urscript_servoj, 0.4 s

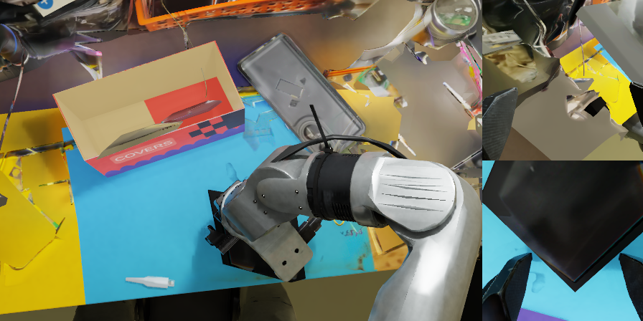R joints -90 -38 108 -7 -51 -38 35, 212 -64 12, 5 4 -100, -69 72 0, 69. L joints 57 70 89 -3 -47 42 -82, 160 354 254, 70 -40 -59, -47 -88 4, 82. Camera 134 6 846, 17 -9 -98, 0 -100 9
servoj([-1.5748, -0.6589, 1.8850, -0.1259, -0.8850, -0.6668, 0.6177]) # right
rq_move(42) # right
servoj([0.9881, 1.2141, 1.5547, -0.0456, -0.8176, 0.7340, -1.4325]) # left
rq_move(0) # left

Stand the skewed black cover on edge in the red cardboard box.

servoj([-1.5411, -0.7617, 1.9140, -0.2475, -0.9688, -0.6478, 0.6081]) # right
rq_move(41) # right
